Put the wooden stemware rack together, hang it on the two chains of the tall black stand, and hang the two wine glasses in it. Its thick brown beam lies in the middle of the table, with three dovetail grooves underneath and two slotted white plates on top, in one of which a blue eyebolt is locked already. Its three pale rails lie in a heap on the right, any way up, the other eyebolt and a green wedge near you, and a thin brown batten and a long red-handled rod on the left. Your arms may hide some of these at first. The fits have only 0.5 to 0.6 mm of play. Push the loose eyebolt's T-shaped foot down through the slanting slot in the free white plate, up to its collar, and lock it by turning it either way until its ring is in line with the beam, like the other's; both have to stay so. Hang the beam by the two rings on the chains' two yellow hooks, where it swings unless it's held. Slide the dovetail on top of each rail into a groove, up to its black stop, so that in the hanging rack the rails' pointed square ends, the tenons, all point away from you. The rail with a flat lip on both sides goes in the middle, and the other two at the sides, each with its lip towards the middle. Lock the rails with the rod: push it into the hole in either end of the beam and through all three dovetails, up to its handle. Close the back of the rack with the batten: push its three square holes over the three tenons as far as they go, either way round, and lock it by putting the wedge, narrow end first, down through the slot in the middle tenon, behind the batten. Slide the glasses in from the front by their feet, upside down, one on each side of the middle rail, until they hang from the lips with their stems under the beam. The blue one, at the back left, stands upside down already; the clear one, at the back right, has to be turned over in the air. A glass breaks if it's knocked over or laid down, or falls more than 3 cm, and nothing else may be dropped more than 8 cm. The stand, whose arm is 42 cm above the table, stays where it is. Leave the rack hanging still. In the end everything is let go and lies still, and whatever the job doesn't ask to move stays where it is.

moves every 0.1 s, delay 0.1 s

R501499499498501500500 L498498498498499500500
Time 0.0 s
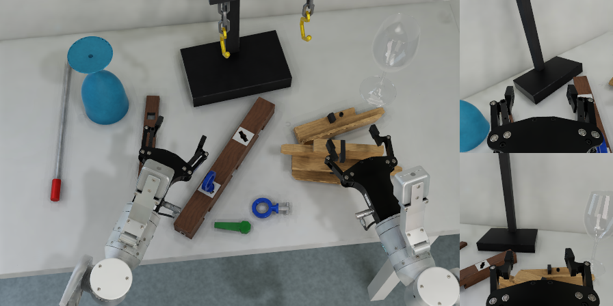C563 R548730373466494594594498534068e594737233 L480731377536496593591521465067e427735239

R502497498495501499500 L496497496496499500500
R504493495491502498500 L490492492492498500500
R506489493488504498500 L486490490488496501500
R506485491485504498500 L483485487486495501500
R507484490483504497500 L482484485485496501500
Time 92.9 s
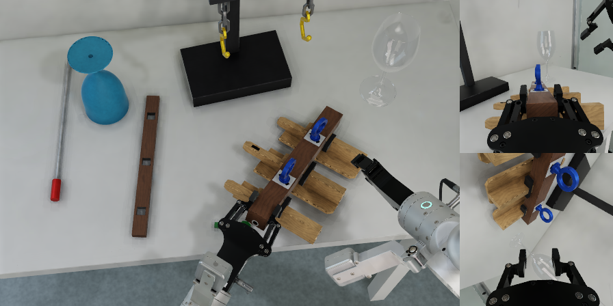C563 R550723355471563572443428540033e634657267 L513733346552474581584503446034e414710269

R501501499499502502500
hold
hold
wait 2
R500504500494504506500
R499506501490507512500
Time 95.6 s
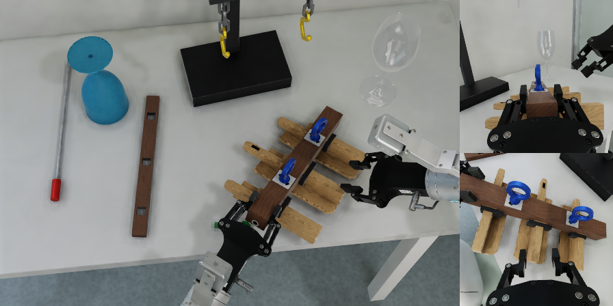C563 R547736358431564534540496591033e633672270 L513733346552474581584503446034e414710269

R499507503488508514500
R499508502489508513500
R498510503490507512500
R496512503491506511500
R496513503494503507500
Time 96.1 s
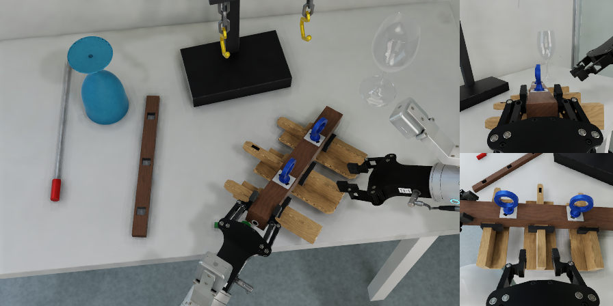C563 R546740359422554532550524583033e632676271 L513733346552474581584503446034e414710269

R496512502497501503500
R496509502
R496508502499501501500
R497506502
R497506501
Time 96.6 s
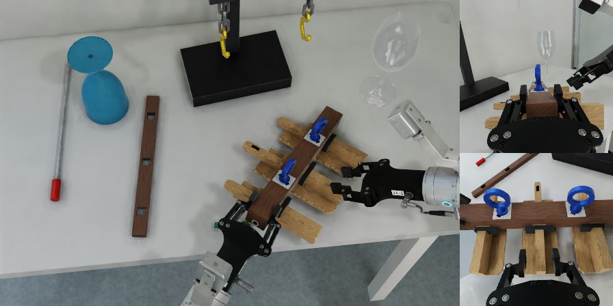C563 R544745360421553531551528581033e630679273 L513733346552474581584503446034e414710269

R497507501
R497508501
R498505500
R499502500
hold
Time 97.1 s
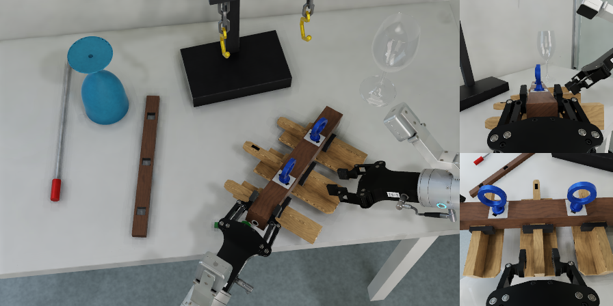C563 R543747360421553531551528581033e629681275 L513733346552474581584503446034e414710269

hold
R495503501
R492506503
R489508504499500501500
R490508504
R491507503
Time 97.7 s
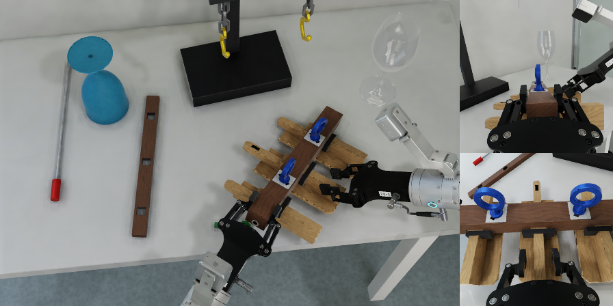C563 R540749362421552531551529581033e627682276 L513733346552474581584503446034e414710269

R492505503
R494504502
R494504502
R494504503
R494504503
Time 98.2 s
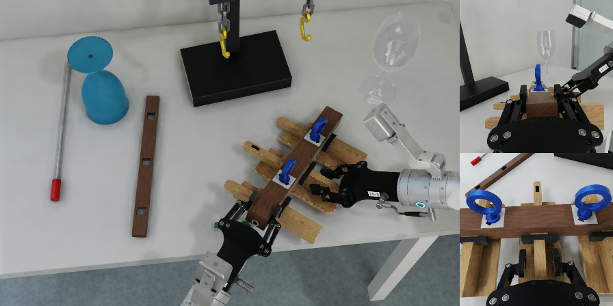C563 R536751363421552531551529581033e625683278 L513733346552474581584503446034e414710269

R496503502
R498502501500501501467
R499501501500501501467
R499500500500500500479
R499499500500499500487
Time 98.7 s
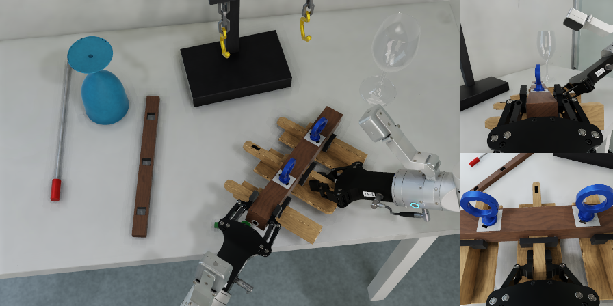C563 R535753363421552531551530581014e624684279 L513733346552474581584503446034e414710269

R499499500500500500487
R499499500500500500487
hold
hold
hold
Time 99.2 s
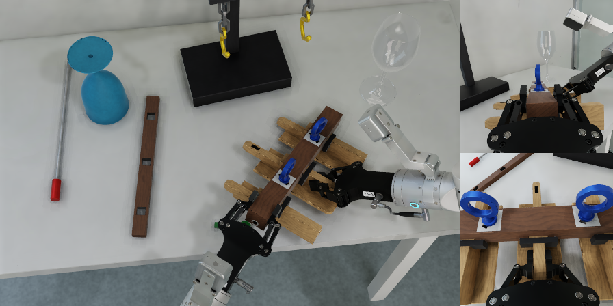C563 R535752363421552531551530581014e624684279 L513733346552474581584503447034e414710269

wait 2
R498499501
R498500501 L500500500500500501514
R499500500 L500500500500500501514
L500501500500500500512
hold
L500502499
L501501498
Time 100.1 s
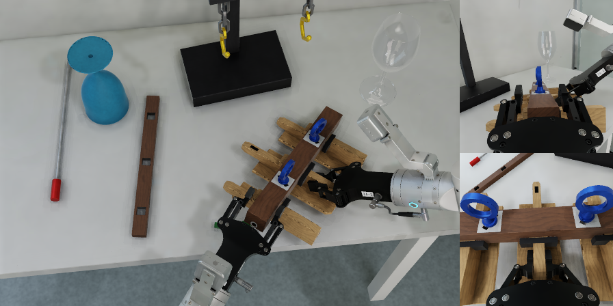C563 R535753363420552531551530581014e624684279 L513733347552474581584504447046e414710269

hold
hold
hold
R500498501 L498500497
R500498501 L496499494
R500497501 L490498488
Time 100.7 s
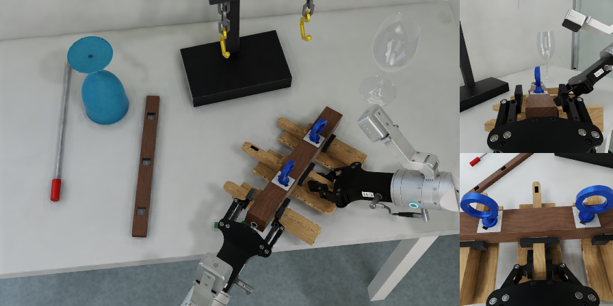C563 R535753363420552531551530581014e624684279 L513733345553474581584503446046e413709268

R500495501 L486498483
R504495500501503499490 L480500485498498501500
R508495498501505498490 L476501488497497501500
R514497494502508497490 L470504495495496502500
R517498492503511496490 L466508502492495502500
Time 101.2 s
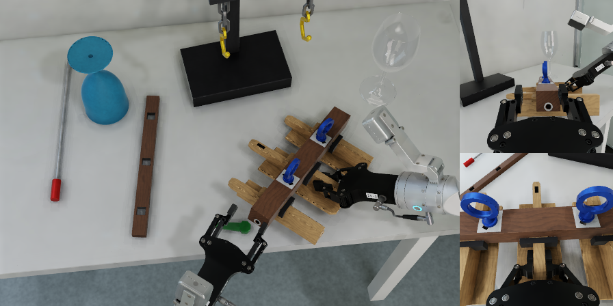C563 R539752363425554538558526577014e628683275 L503733339550478584586502449046e405706262

R520500490503513495490 L463509507491494503500
R519500488504513495490 L464508509492493503500
R511499491503508497490 L476504506495495502500e488493488
R511500491502508497490 L477504506495496502486e489493487
R517501491503512495490 L469508508493495502486
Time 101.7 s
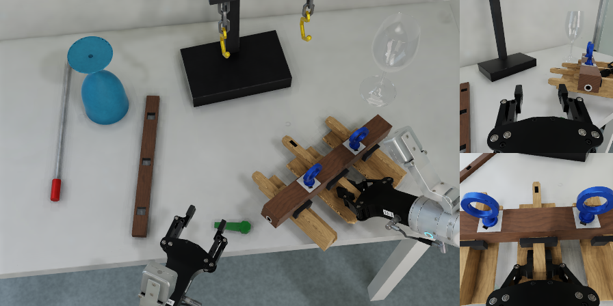C563 R548752359439557556575516564014e635680265 L489737341542491590591499458042e398700256

R513501492502509496490 L475506506495496501491
R511502490502508497490 L476503506495495501500
R518502491503512495490 L470505508493494502500
R514503492501509496490 L476503507495496502500
R509503491502507497490 L476502507495496502500
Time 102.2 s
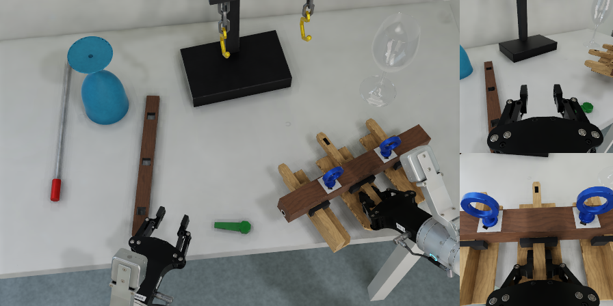C563 R557752356456558569587507549014e638679258 L475741344534503594594497466033e393695250

R515503492503509496490 L470505509493494502500
R513504492501507497490 L475502508496495502500
R506503494501504498490 L476503507496496501500
R505504496502504498490 L470506508493495501500
R505505496501503498490 L473503508495495502500
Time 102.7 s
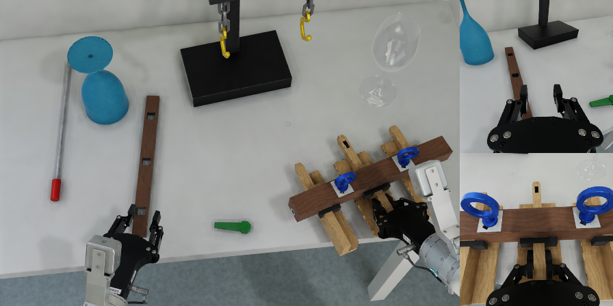C563 R563753354468557576592501539014e639678256 L462745346526515595597495475033e390690246

R502505497 L474502508495495502500
R500505499 L469506509493494502500
R500505500 L472503508494495502500
R500505500 L472502508494495502500
R500506500 L467504509493494502500
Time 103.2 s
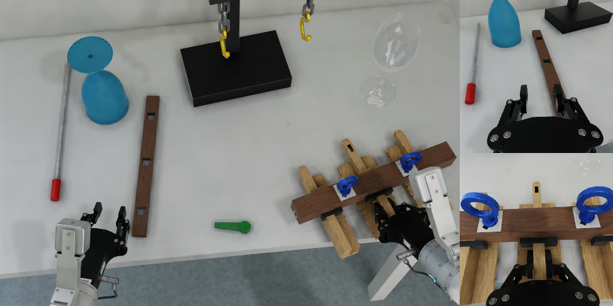C563 R564756354469557576593501537014e639679256 L447749349515529594599496485033e387685242

R499505500 L472502509495495502500
R499506500 L471503509495494502500
R499505500 L471505509494494502500
R499506499 L472503508495495502500
R499504500 L477501507496496501500e498499493
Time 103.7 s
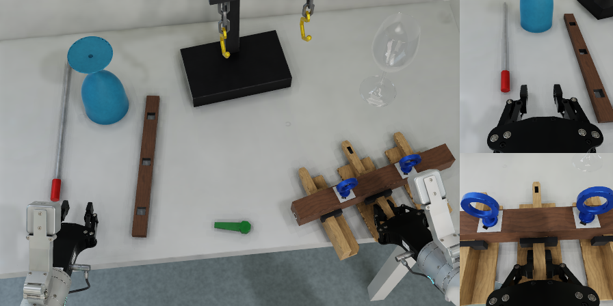C563 R564758354469557576593501537014e639680256 L434752352506539592600498494033e386683240

R500504500 L480501506496496501500
R500503500 L483503504496497501500
R499503500 L487503503497498501500
R498502500 L489500504
R499502499e500505498 L492499503499498500500
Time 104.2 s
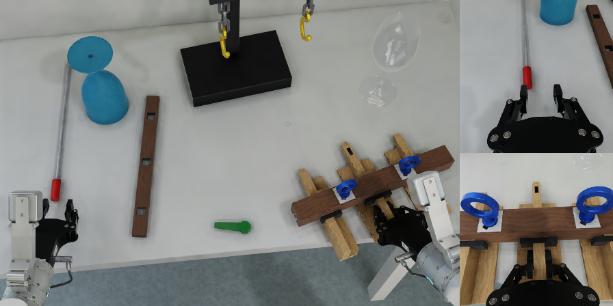C563 R564759354469557576593501537014e639681257 L427754353502544590600499498033e386682238

R499502499e500505497 L492499503
L492499503499498500500
R500502500 L491500503
R500503500 L492499503499499500500
R500502500 L495499503
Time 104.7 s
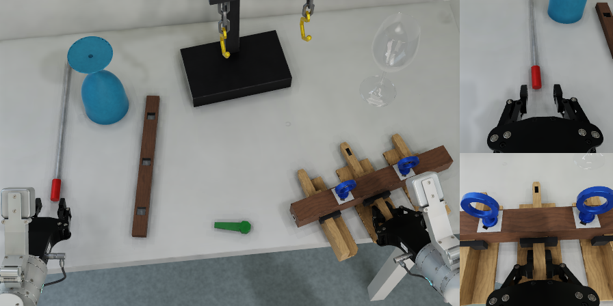C563 R564759354469557576593500538014e639682256 L423755354500547588600500501033e386682238

R500502499 L498497502
R500502499 L499498501
R500502499 L500498501
R500502499 L500498501
L500498501
L500498501
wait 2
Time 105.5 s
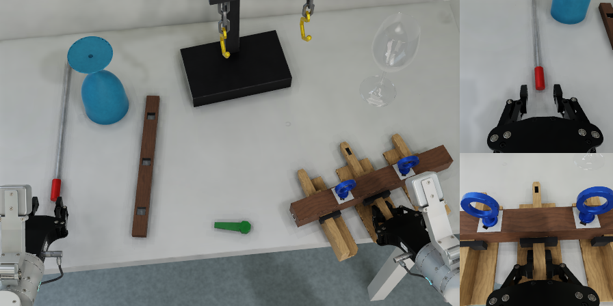C563 R564759354469556576593500538014e638682256 L423754354499547588600499501033e386682238

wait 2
L500504504
L500508508
L502512513500499500500
L503515514
L502514512
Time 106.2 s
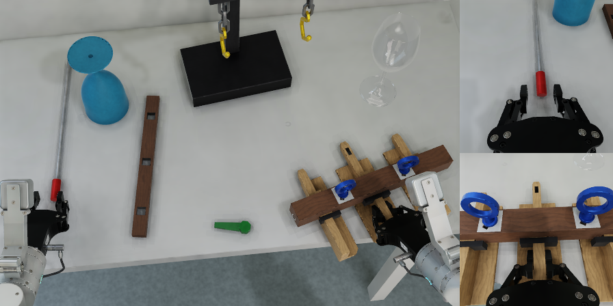C563 R564759354469556576593500538014e638682256 L423758360499546589600500502033e387684242

L501510507
L502508506
L502508506
L502508506
L501507506
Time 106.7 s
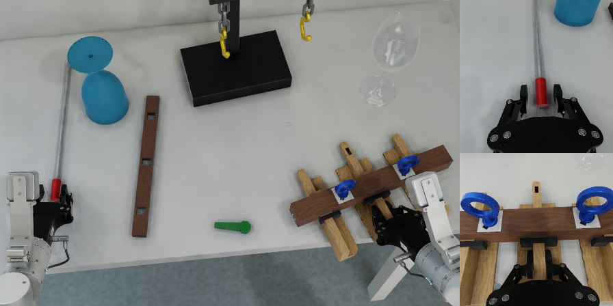C563 R564759354469556576593500538014e638682256 L423760363498546589600500502033e389687246

L501506505
L501506505
L501506506
L501504503
L502502501500499500467
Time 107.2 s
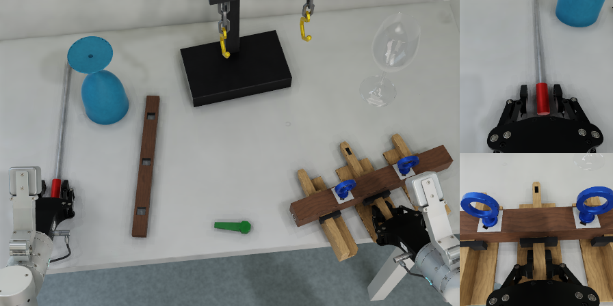C563 R564759354469556576593500538014e638682256 L422762366498547588600500502033e390688248

L501502500500499500467
L502502499500500500478
L501502499500500500486
L501502499500500500486
L501502499500500500486
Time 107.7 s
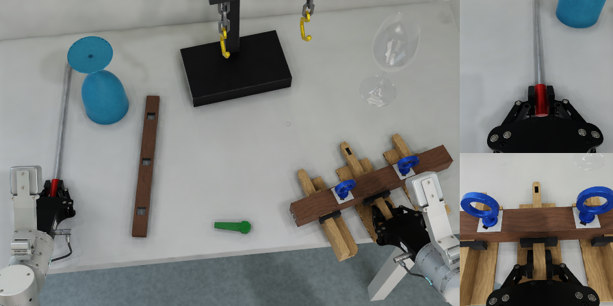C563 R564759354469556576593500538014e638682256 L423762366498546589600499503014e390688248

L501502499
hold
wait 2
R500502499 L500497499
R500503499 L500493499
R501504498 L499483499
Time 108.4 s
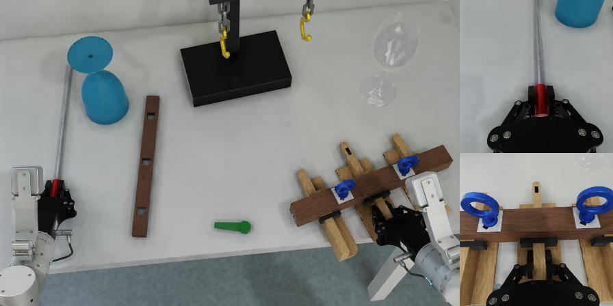C563 R563759354469556577593500538014e638682256 L424762365498547588600500502014e389687247

R501506496 L497474500
R501507496 L492466494504501500490
R502508495 L488465486507503500490
R502508495 L483472477509504499490
R502509495 L482479472509504499490
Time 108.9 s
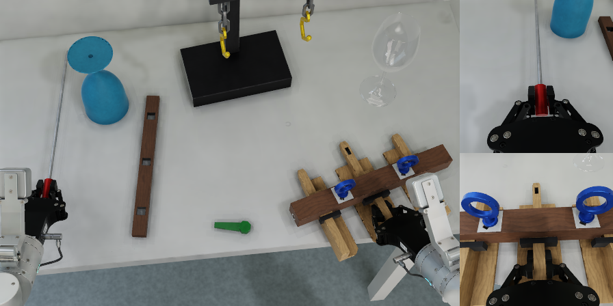C563 R563759354468555577593500538014e638682256 L422749360503540592600499497014e386681239

R502509495 L481487470508503499490
R502509495 L482486470508504499490
R502509495 L482487468508504500490
R502509495 L481487467509504500490
R502509495 L487492479505502500490
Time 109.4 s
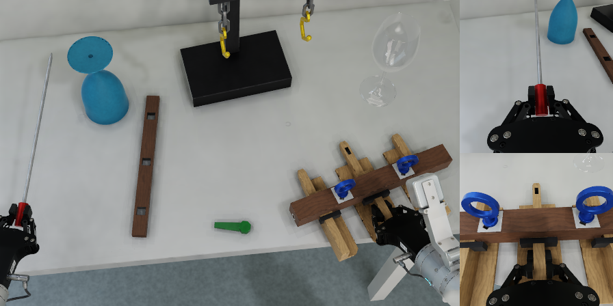C563 R563759354468555577593500538014e638682256 L415742344512525596599498488014e384673224

R502509494 L487493480505502500490
R502509494 L488486474508505499490
R502509494 L482489468508505499490
R502509494 L488493469506506500490
R502509494 L497498471504509502490
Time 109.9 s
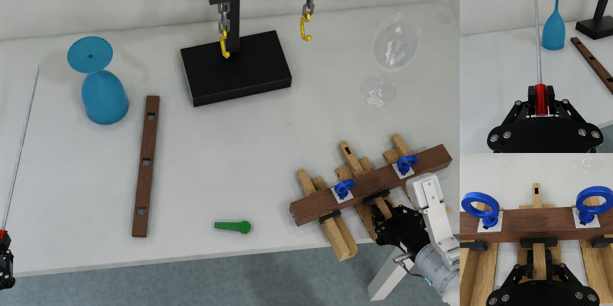C563 R563759354468555577593500538014e638682256 L411738331521514597598499479014e384668217

R502509494 L512506480499512503490
R502509494 L522513489494513504490
R502509494 L516507497496508503490
R502509494 L518505501497508503490
R502509494 L527511501495511503490
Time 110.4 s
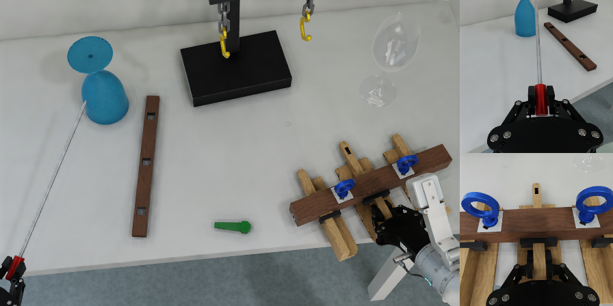C563 R563759354468555577593500538014e638682256 L420744324537523590592501461014e384667216

R502509494 L525508502496510503490
R502509494 L525508502496510503490
R502509494 L529511501494512504490
R502509494 L523507502496510503490
R502509494 L520503502498512502490
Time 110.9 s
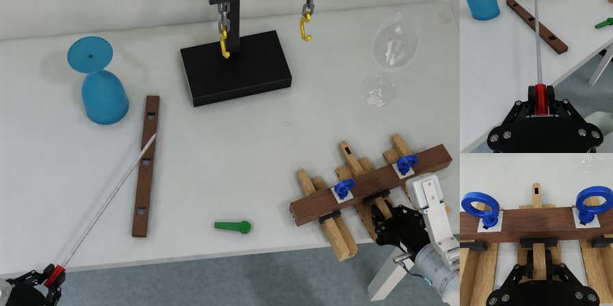C563 R563759354468555577593500538014e638682256 L435752323554536576581500442014e384670220

R502509494 L522506499497516503490
R502509494 L522503498499517503490
R502509494 L519500498500518503490
R502509494 L518501497500519503490
R502509494 L517500498501518502490
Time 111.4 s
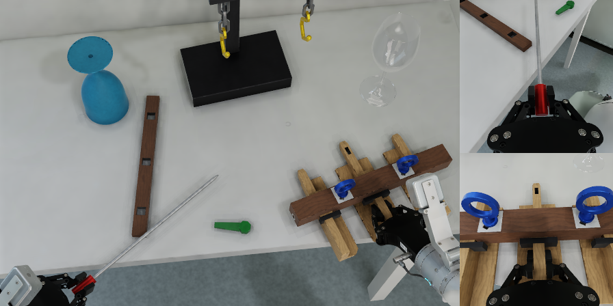C563 R563759354468555577593500538014e638682256 L445755320572542555561499421014e384674225

R502509494 L518500499500517502490
R502509494 L517500501500514502490
R502509494 L512497504501509501490
R502509494 L510497504502505501490
R502509494 L509497505502504501490
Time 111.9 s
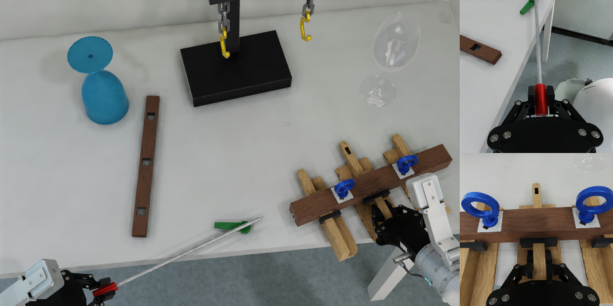C563 R563759354468555577593500538014e638682256 L452757319581545538543500410014e384678232

R502509494 L509497504501503500490
R502509494 L507496504501503500490
R502509494 L505497504
R502509494 L505496506
R502509494 L506496506
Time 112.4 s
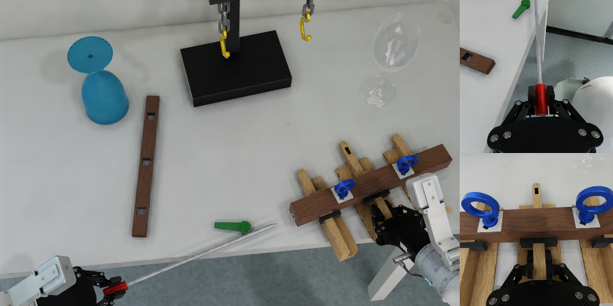C563 R563759354468555577593500538014e638682256 L456757319582545535539499408014e385680234

R502509494 L506496506e501505499
R502509494 L503496504e500505498
R502509494 L501498501
R502509494
R502509494 L500497501
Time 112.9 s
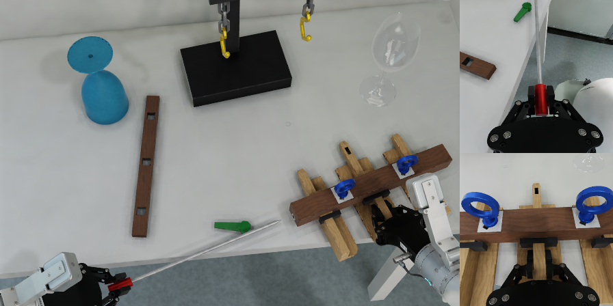C563 R563759354468555577593500538014e638682256 L458757321582545535539500408014e385681234

R502509494 L500497501
R502509494 L499497502
R502509494 L499498502
R502509494 L499499501
R502509494
R502509494
R502509494
R502509494
R502509494
R502509494 L501500501
R502509494
R502509494 L504500502
R502509494 L507500502
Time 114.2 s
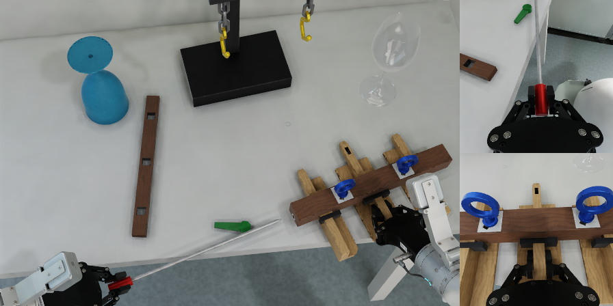C563 R563759354468555577593500538014e638682256 L458756321582545536539501408014e385681234

R502509494 L510499502500501500490
R502509494 L510499503
R502509494 L510499504
R502509494 L510499503
R502509494 L508499501
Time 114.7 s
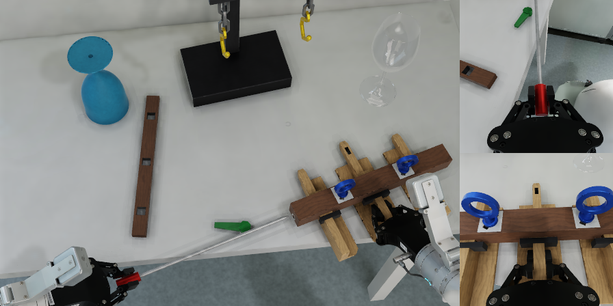C563 R563759354468555577593500538014e638682256 L462756323582545535539501408014e385682236

R502509494 L507500501
R502509494 L508500502
R502509494 L507500502
R502509494 L507499502
R502509494 L507500502
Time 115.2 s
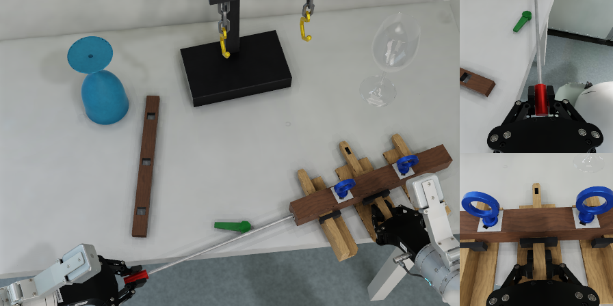C563 R563759354468555577593500538014e638682256 L464756324582545535539501408014e386683237

R502509494 L506499501
R502509494 L505499501
R502509494 L503499501
R502509494 L502499500
R502509494
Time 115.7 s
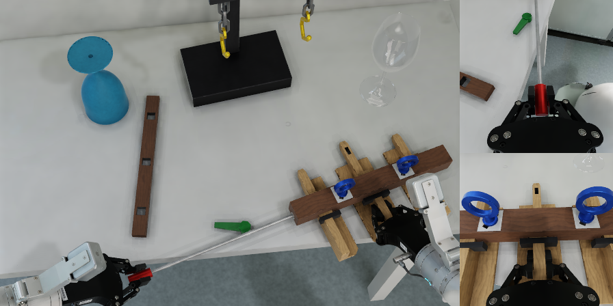C563 R563759354468555577593500538014e638682256 L466756324582545535539501408014e386683237

R502509494
R502509494
R502509494
R502509494
R502509494
R502509494
R502509494
R502509494
R502509494
R502509494
R502509494 L499500499
R502509494 L497500499
R502509494 L492500497
R502509494 L487501495
R502509494 L483502494
R502509494 L481503493
R502509494 L481504493
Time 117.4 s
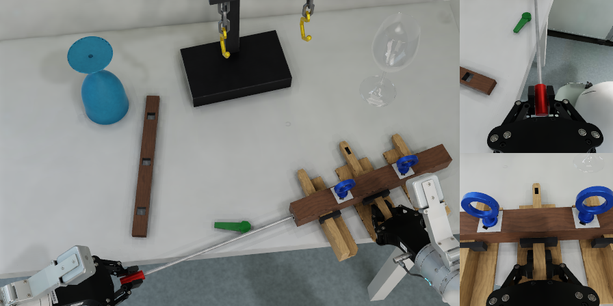C563 R563759354468555577593500538014e638682256 L461755322583544535538502408015e385682235

R502509494 L484505493
R502509494 L487504494
R502508494 L489504495
R502509494 L490504495
R502509494 L491504495
